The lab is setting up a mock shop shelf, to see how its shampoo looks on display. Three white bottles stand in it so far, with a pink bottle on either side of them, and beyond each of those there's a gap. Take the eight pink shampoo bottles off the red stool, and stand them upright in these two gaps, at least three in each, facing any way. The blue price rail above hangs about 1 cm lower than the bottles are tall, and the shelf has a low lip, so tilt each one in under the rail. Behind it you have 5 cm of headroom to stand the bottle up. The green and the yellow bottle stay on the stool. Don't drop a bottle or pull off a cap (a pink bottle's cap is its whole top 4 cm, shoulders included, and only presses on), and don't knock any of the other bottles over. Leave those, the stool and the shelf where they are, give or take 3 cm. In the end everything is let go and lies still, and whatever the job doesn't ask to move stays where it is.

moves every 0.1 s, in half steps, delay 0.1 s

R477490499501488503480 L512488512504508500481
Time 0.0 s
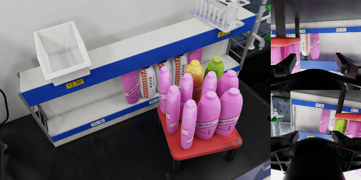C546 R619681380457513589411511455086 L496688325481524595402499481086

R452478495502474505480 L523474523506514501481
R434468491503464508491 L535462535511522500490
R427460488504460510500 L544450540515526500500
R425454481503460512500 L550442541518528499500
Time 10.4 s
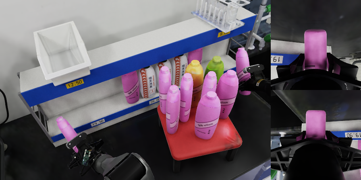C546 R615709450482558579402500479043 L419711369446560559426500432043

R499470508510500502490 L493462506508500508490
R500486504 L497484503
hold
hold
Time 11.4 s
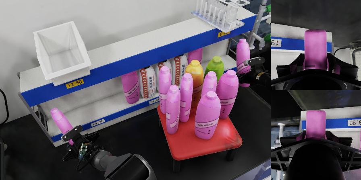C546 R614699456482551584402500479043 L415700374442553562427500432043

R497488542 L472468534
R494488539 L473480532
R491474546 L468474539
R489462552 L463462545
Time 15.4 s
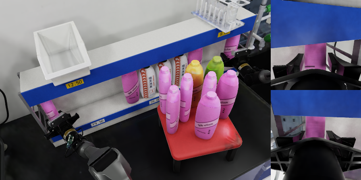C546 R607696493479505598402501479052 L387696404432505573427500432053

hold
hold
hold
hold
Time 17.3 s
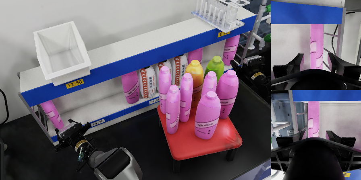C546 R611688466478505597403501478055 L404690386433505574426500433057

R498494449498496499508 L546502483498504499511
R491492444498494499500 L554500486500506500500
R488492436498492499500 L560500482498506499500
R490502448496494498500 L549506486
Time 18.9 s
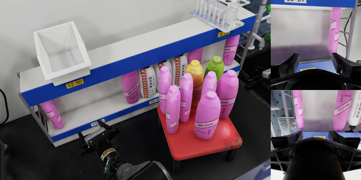C546 R606670427464499593407501464066 L439677372443502582418500443072

R472532423487482495500 L576520485493514497500
R471534425487480495500 L578522485493514497500
R469538424487478495500 L577526487493516497500
R467540425487476495500 L577530487491516496500
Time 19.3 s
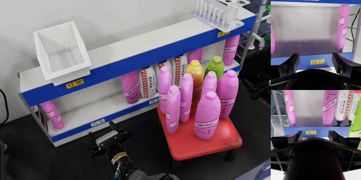C546 R602667413454498589411501454066 L451673367450500586414500450072

R464542426485476494500 L575530487491516496500
R462544427486474492500 L576532489489518495500
R460546426486472492500 L574536490487518495500
R461548429485472489500 L575540493487520495500
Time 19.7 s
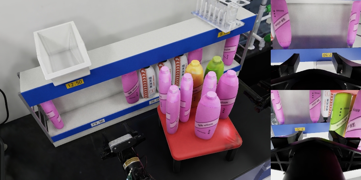C546 R597666398442496581419501442066 L465670363458498591409500458072

R458548430485470489500 L577542494486522496500
R455550433485468489500 L578544496484524496500
R452550434486468487500 L580544497484528496500
R448550434486468487500 L581546500484530496500
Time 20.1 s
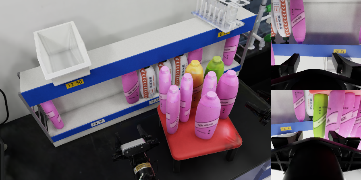C546 R591666384428495569431501428066 L478668360469497595405500469072

R445550435487468486500 L582546500484532496500
R441550440489468485500 L584546503483532495500
R438548441492468483500 L583546505482532497500
R430544444494470482500 L584548507482532497500
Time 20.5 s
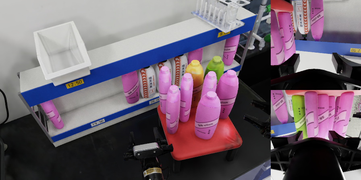C546 R584667372416495554447498416066 L492667357487496599401499487072

R428540450496474483500 L579550510482530497500
R441540470498484484500 L555550513482522497500
R443534480499490487500 L546550515482518497500
R444534485499492487500 L541550515482516497500
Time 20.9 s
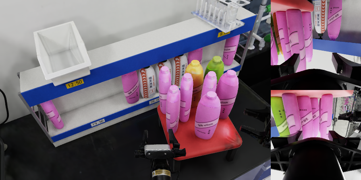C546 R576668363409497541459497409066 L503667356503496600400499502072

R442532484500492485500 L539550515482516497500
R447534486502492486500 L535550515481514498500
R457534488502494486500 L526550515481510498500
R462536492502496486500 L521550518482508497500
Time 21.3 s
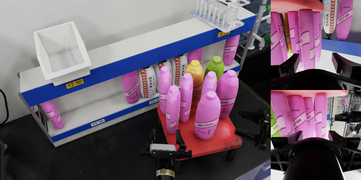C546 R570668361407497538462497407066 L510667356511496599401498511072

R462536492502496486500 L516550518482506497500
R461534494504496486500 L516548518482506497500
R463536495504496486500 L518548519483506499500
R463536495502496486500 L518548519483506499500
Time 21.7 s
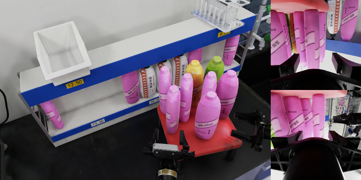C546 R567668360407498537463497407066 L512667356515497599401499515072

R464536493502496486500 L516548518483506499500
R468536493502496486500 L509548519483504499500
R475536493502498486500 L505548519483502499500
R479536498501498487500 L502548520484500497500
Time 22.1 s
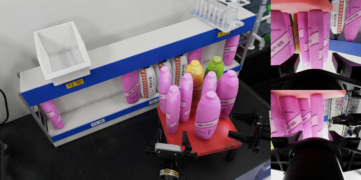C546 R565668359407498536464497407066 L515667355518497598402498518072

R481536498504498486500 L500548520482500497500
R481536498504498486500 L500548520484500497500
R481538498504498486500 L500548522482498497500
R483532499503498488500 L498542519486498498500
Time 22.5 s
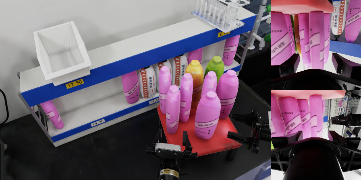C546 R564669359407500536464497407066 L515668356518498598402499518072

R487524499501498492500 L498532514487498499500
R494514499 L498522510493500501500
R497506501 L500510504
L501504503
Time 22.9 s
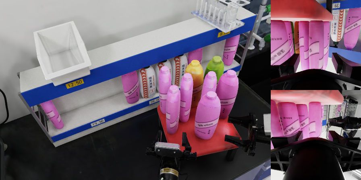C546 R562673359406503534466500406066 L515673358518504598402501518072

hold
hold
hold
hold
hold
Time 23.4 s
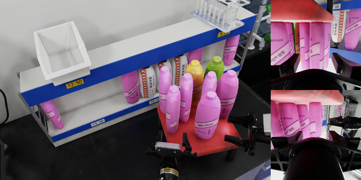C546 R562673359406503535465500406066 L515673358518504598402501518072

hold
hold
L503484523504500500500
L506470546509502499500
L507472566510502498500
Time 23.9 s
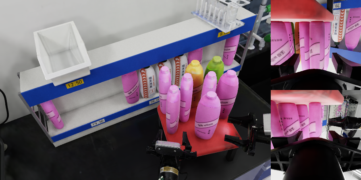C546 R562673359406503535465500406066 L515672360519503598402500519072

L512482573508504497500
L514502569501504498500
L515512561496504498500
L513516547494502498500
